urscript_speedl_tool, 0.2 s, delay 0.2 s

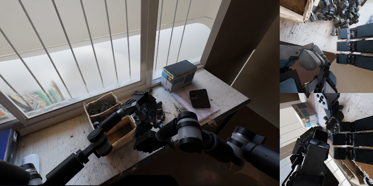R 78 623 384, 13 2 99, 91 -41 -11, 11, tips -112 -70 127, -101 -102 124, -64 -101 117, -43 -121 112. L 73 579 402, 54 73 -41, 21 36 91, 33, tips -113 68 129, -101 104 130, -79 123 128, -55 142 121. Base. Camera 779, 0 71 71, 100 0 0

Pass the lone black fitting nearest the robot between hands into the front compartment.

speedl(in_tool([0.000, 0.000, 0.000, 0.00, 0.00, 0.00]), a=5) # right
rq_move(232) # right
set_thumb([0.000, 0.000, 0.000]) # right
set_index([0.000, 0.000, 0.000]) # right
set_middle([0.000, 0.000, 0.000]) # right
set_ring([0.000, 0.000, 0.000]) # right
speedl(in_tool([0.007, 0.000, 0.021, -0.05, 0.07, -0.09]), a=5) # left
rq_move(184) # left
set_thumb([0.000, 0.000, 0.000]) # left
set_index([0.000, 0.000, 0.000]) # left
set_middle([0.000, 0.000, 0.000]) # left
set_ring([0.000, 0.000, 0.000]) # left
set_base([0.000, 0.000, 0.00])
